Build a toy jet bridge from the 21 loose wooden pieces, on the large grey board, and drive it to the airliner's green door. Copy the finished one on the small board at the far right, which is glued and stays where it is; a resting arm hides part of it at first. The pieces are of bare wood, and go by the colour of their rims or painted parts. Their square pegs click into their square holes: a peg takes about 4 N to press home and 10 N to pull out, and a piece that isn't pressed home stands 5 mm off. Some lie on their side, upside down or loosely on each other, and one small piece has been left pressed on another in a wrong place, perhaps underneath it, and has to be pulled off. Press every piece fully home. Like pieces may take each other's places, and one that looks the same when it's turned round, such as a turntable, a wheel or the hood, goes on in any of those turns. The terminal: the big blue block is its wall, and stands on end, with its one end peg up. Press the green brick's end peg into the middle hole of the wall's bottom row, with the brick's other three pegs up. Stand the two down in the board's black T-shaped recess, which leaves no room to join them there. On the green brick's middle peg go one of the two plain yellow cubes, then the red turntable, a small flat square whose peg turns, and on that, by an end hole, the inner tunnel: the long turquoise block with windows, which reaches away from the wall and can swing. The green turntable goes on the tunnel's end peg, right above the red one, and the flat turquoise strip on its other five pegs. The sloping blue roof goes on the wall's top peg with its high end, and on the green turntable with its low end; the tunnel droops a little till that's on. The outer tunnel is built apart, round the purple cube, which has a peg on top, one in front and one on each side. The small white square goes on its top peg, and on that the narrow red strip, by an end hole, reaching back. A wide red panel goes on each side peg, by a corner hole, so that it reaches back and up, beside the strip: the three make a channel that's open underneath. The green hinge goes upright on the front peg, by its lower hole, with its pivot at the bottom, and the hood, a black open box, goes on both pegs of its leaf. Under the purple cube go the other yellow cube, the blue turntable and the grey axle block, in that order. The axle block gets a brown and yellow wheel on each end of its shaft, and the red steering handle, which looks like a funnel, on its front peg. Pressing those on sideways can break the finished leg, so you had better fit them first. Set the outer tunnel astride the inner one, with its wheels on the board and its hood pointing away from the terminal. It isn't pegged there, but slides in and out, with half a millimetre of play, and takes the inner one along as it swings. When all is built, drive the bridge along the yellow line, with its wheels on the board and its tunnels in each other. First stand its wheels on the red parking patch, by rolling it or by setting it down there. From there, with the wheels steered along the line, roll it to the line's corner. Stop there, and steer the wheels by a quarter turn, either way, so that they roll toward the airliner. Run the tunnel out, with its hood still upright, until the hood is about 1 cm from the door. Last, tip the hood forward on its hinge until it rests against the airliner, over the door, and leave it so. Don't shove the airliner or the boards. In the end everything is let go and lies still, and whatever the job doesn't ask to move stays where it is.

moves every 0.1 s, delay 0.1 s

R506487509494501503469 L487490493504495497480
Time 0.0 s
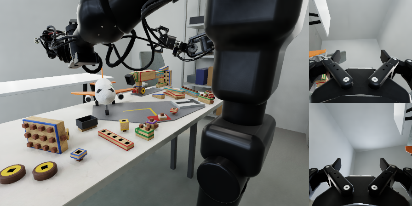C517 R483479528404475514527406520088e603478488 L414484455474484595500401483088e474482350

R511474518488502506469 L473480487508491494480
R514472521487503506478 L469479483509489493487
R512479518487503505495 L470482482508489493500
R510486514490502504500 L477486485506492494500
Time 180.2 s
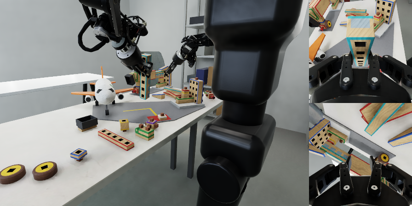C517 R519541542456570556540460582045e607478488 L493523436531560574586514452032e467440345

R516514496488513503500
R515515494487514503500
R513515491486513503500
R512514490486513503500
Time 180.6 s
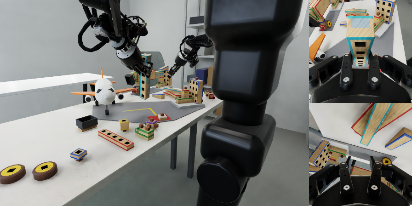C517 R525547538462579548560481578045e608479488 L493523436531560574586514452032e467440345

R512512491487512503500
R510511491489511503500e502494503
R508509493492508502500e501491504
R507507498496505500500
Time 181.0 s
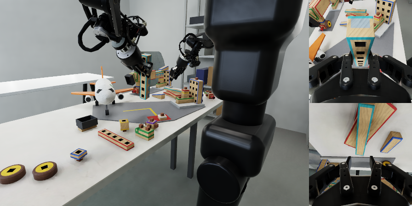C517 R528551534465584541570494572045e609478488 L493523436531560574586514452032e467440345

R505507499497504500500
R504508497497503500500
R502509496497503500500e498491504
R502509496497503500500e497488505
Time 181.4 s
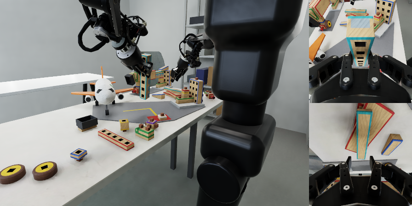C517 R529554532466586539573499568045e609477489 L493523436531560574586514452032e467440345

R504506500498502500500
R503504500
R503503500
R502502500e498494502
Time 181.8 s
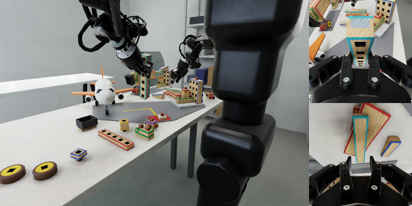C517 R530555532466586538575500567045e608475490 L493523436531560574586514452032e467440345

R501502500e498494502
hold
hold
hold
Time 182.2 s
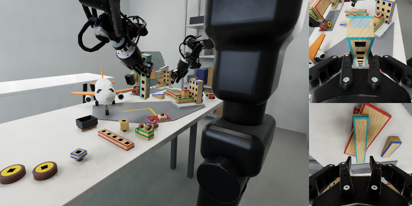C517 R530555532466586538575500567045e608474490 L493523436531560574586514452032e467440345

hold
hold
hold
hold
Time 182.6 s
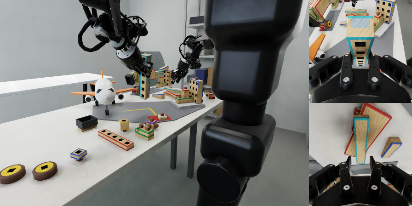C517 R530555532466586538575500567045e608474490 L493523436531560574586514452032e467440345

R499509502
R497516503
R497516501
R498513500e490497501
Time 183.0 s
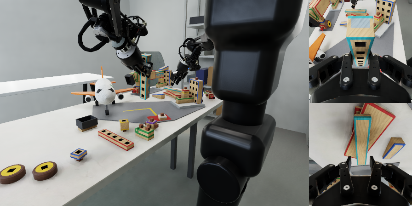C517 R529559534466586538575500567045e606475490 L493523436531560574586514452032e467440345

R498512501e490494502
R498508503
R498507501
R498505500
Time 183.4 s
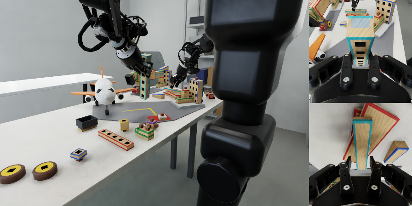C517 R529563534466586538575500566045e603474490 L493523436531560574586514452032e467440345

R499506500
R499507500e492497501
R498509500e491497501
R498504501500500499460
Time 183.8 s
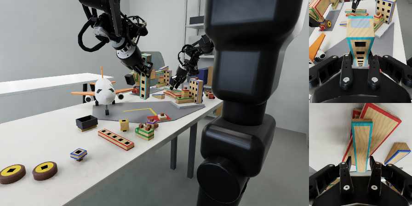C517 R529566535466586538575500566045e602474490 L493523436531560574586514452032e467440345

R498501500500500500460
R499500499500500500467
R500500499500500500469
R500500499500500500469
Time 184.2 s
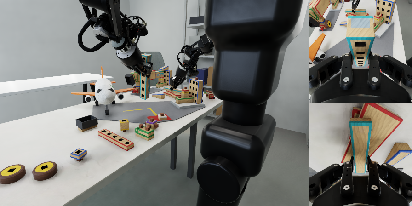C517 R528566535467586538575500566031e601474490 L493523436531560574586514452032e467440345

R500500499500500500469
hold
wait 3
R499485500501499500490 L501499502
R499470500502498499490 L503498505
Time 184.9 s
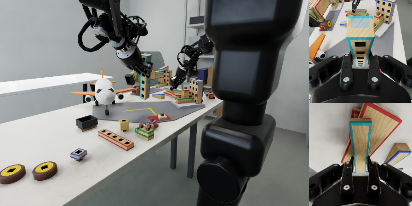C517 R528563534467587538574499567031e602472490 L493523437531560574587514452032e467440345

R497472502503498500490 L503498505
R494481501508494500490 L503499503
R492486498512489498490e500488503 L502500501
R491487496514487497490e498487503
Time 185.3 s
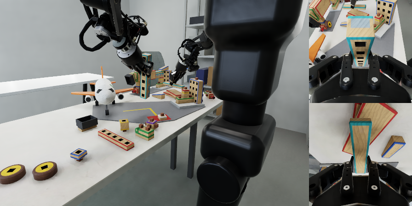C517 R526555534464582545567489574031e603468492 L493523437531560574587514452032e467440346

R490486497515487497490
R490487495514487498490
R489488494514487498490
R490488494515487497490
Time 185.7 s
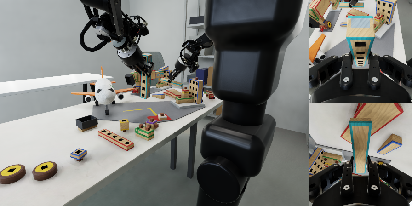C517 R522551533459574553554473580031e603466492 L493523437531560574586514452032e467440346

R489488493514487497490
R488488491514487498490
R487488491514487498490
R487489489513486498490
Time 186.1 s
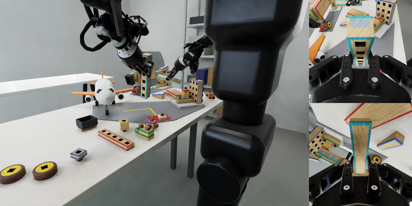C517 R517545531450563560535452580031e602466492 L494523437531560574586514452032e467440346

R487488489514486498490
R488488489514487498490
R489490488513488498490
R489490486513487499490
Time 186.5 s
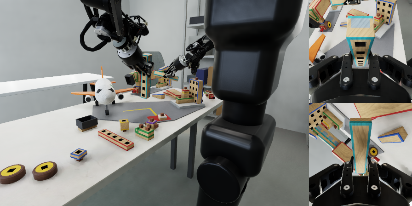C517 R511538527439551561519435573031e603468492 L494523438531560574586514452032e467440346

R489490486513487498490
R490490486514487498490
R489490486514487498490e504506498
R490492485513487497490
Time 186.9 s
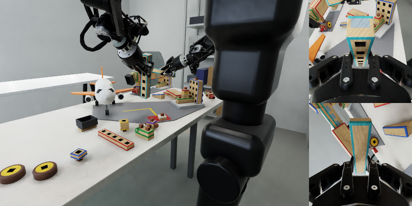C517 R507534523430542558505422562031e604469492 L494523438531560574586514452032e467440346

R490491484513488498490
R490490483514487498490
R489489483514487498490e505505499
R489489483514487498490e507507498
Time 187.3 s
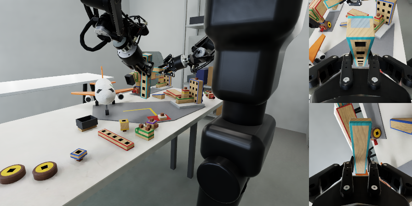C517 R501529516421533551492411545031e604469492 L494523438531560574586514452032e467440346

R493492485513488498490
R493493484514487498490
R492491483514487498490
R492491483514488498490e504501500
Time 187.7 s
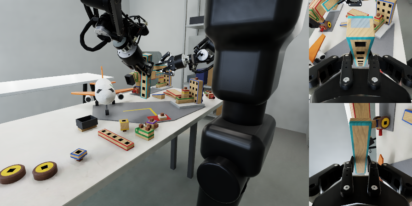C517 R497525509413526542484404525031e606470491 L494523438531560574586514452032e467440346

R492491483515488498490e506503499
R497497491508493499490
R498498492507494499490
R498497490509493498490
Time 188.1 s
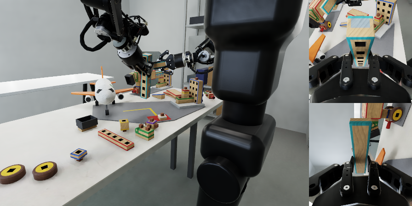C517 R494522502408521532479402505031e607470491 L494523438531560574586514452032e467440346

R496496490509493498490e504501500
R498497495505496499490e507505499
R499498497504497500490
R499498495505496499490
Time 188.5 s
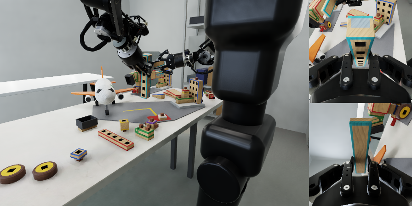C517 R493520499406520527478403496031e607470491 L494523438531560574586514452032e467440346

R498498494505496499490
R498497495505496499490e504502499
R498498494506495499490e505503499
R500498496504497500490
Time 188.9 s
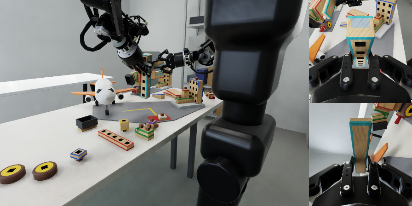C517 R492519496405519523477403488031e608470491 L494523438531560574586514452032e467440346

hold
hold
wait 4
R498498492506494499490
R496496484512489498490
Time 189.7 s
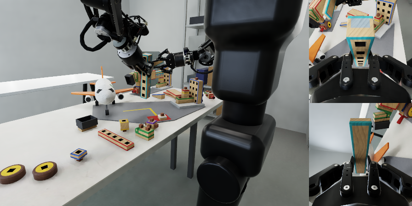C517 R492519493403519518478405479031e607469492 L494523438531560574586514452032e467440346

R495495482515488498490
R495495482515488498490
R496496482514487498490
R497496482514487499490e498493502
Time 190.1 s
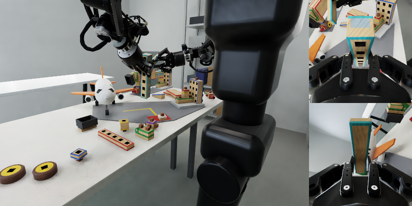C517 R490517485402519505480411459031e606466492 L494523438531560574586514452032e467440346

R498497483515488499490e498494501
R498497483515489498490
R498497482515488498490
R498497481514487499490
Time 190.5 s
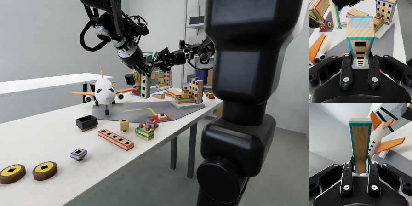C517 R489516476403522492488423438031e604462493 L494523438531560574586514452032e467440346

R499498483514488498490
R499499484515488498490
R499498483515488499490
R500500484515488499490
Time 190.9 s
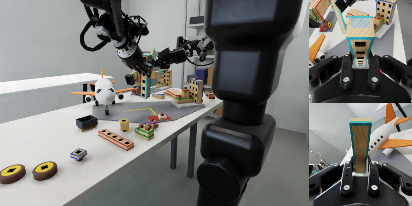C517 R489516469406528481498438421031e602457494 L494523438531560574586514452032e467440346

R501500482515487498490
R501500482515487498490
R500499484514488499490
R501501484514488499490
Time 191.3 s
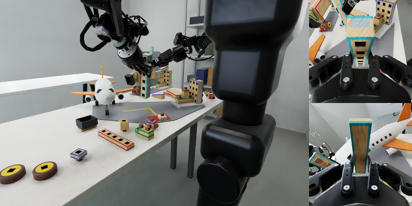C517 R490517461412536470514458410031e598451494 L494523438531560574586514452032e467440346

R502501484515487499490
R502501485515487499490
R502501486515488499490
R502501486515488499490
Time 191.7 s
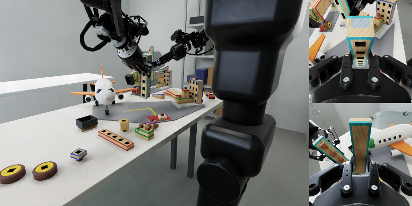C517 R491518456418544464527475407031e595447493 L494523438531560574586514452032e467440346

R503501486515487499490
R503501488515487499490
R503501489514487499490e493490497
R503501489514488499490e493491497
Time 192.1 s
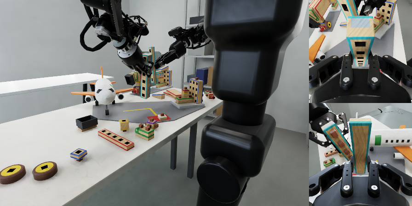C517 R494520450426554460544494410031e592442492 L494523438531560574586514452032e467440346

R502500489515488500490
R502500489515487500490
R501500493508492499490
R502500494507493499490
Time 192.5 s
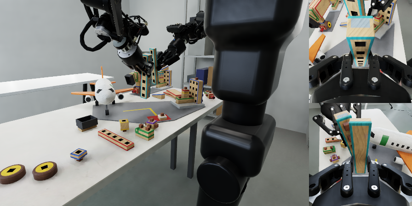C517 R495520446433562460557509419031e589438490 L494523438531560574586514452032e467440346

R503502494511491499490
R502501494510492500490
R499500493507493500490
R498502494506494499490
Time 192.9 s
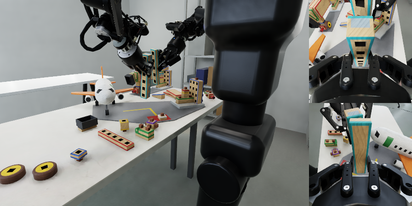C517 R496521444438568461566519427031e586435488 L494523438531560574586514452032e467440346

R497502494506495500490
R498501497503497500490
R499500498
hold
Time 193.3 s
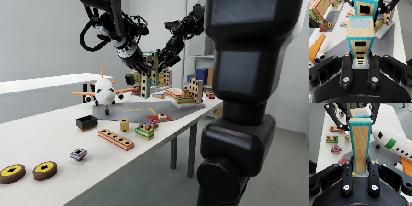C517 R496522443440570461569521431031e584434487 L494523438531560574586514452032e467440346

hold
hold
R498501499 L501500501
R497502499 L502499502501499500490
R497502498 L503499503
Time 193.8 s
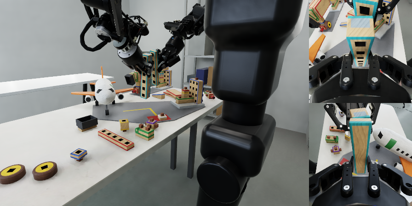C517 R495522443440570461569521431031e584434487 L494523438530560574587515452032e467440346

R497502498 L503499502
R498502498 L502499501
R498502499 L502497501
R499502500 L502496501
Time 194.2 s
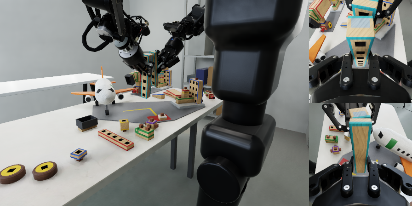C517 R494523443440570461569521431031e583435487 L494522438530560574587515453032e467440346

R499503500 L501495500
R498503499499500502490 L502497501502501498490
R497502497497499503490 L502499503504501497490
R498503498497499503490 L501500504504500497490
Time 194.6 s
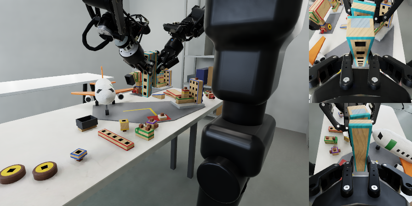C517 R493523442438567460569522431031e583436487 L495521439532557576587514452032e467441346

R499503498497499502490 L502500503503500498490
R499502498497499502490 L502500503504501498490
R499501497497499502490 L502500503504501497490
R500499497 L503500503
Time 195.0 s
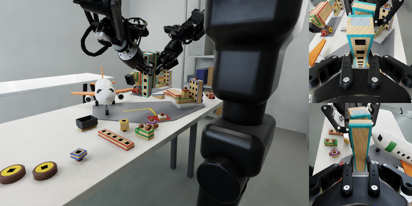C517 R493524442437564457569521430031e583439488 L495522439534553578587514453032e467443346

R500497497 L503499502501500500490
R499496497 L503499501
R498496498 L504499500
R497496498 L505499499
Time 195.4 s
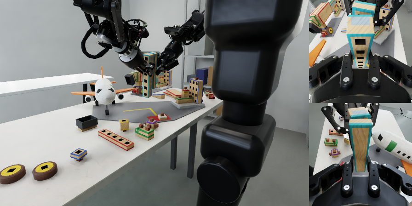C517 R493524442437564457569521431031e583439488 L495522440533553578587514453032e466444346

R496496499 L505499498
R496496499500498500490 L504499499500504500490
R496496499500495500490 L502499500500506501490
R495496500500495500490 L501499501500506501490
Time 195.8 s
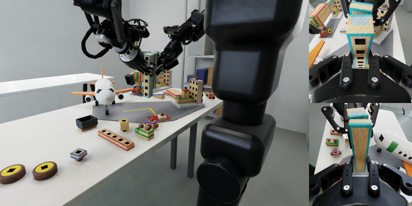C517 R493524442439565454572520433031e582439488 L496522439536553577585515450032e467444347

R495497499500495500490 L501499501500506501490
R496497499500495500490 L501499502500506502490
R496497499500495500490 L501499502500506502490
R497497499 L501500502500504501490
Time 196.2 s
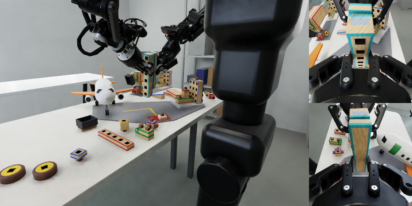C517 R493524441444566450577518439031e580439487 L496522440541554573581516443032e467444349

R498497498 L500500502
R499497497
R499497497
R498497497
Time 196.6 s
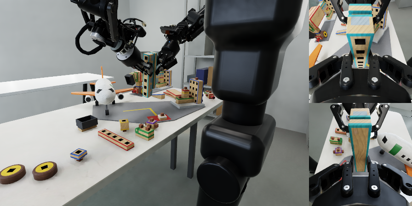C517 R493524441444566450577519439031e580439487 L496522440541555573580516443032e467444349

R498497497
R498497497
R499497498
R499497497
R498497497
R499497498
R499497497
R499497497
R499498497
R499498497
R499497496501499499490 L503498502503501498490
R499497494502499498490 L505496503505502496490
R498497492 L507495504504502497490
R498497490499500501490 L509493505503501498490
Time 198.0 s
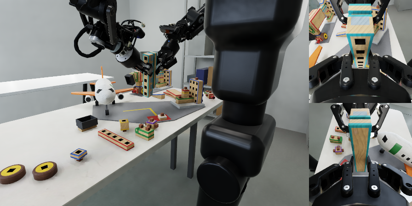C517 R493524442445569452577519439031e579438487 L496522440543551574580517443032e467445349

R497496488 L511491507503501498490
R499496487498499501490 L512491506503501498490
R498496489497497502490 L510491506503502498490
R498495490496496502490 L508493505504503498490
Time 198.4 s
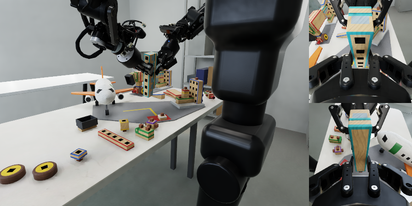C517 R493525441445568452577519439031e579438486 L497521440543551575580516443032e467446349

R498495490497497502490 L507493505504503498490
R498495490498498502490 L507494505502502498490
R498495490499498501490 L507494504501502499490
R498495490499497500490 L506494504500502500490
